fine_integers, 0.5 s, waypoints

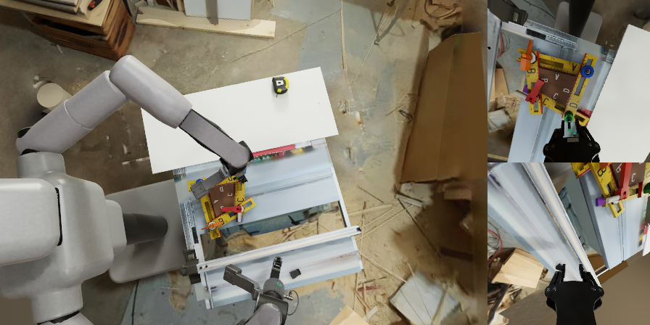R 528 -244 97, 23 21 -95, 46 84 29, 33. L 477 79 69, 1 0 -100, -32 95 -1, 27. Camera 460 -84 1135, 4 18 -98, 97 -23 0
52808,-24407,9723,7582,28426,3896,3318,47707,7870,6869,-5156,30900,-62,2688

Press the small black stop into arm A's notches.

55760,-29396,6778,-24,26200,1721,3324,48068,7973,7188,-5169,30767,-74,2798
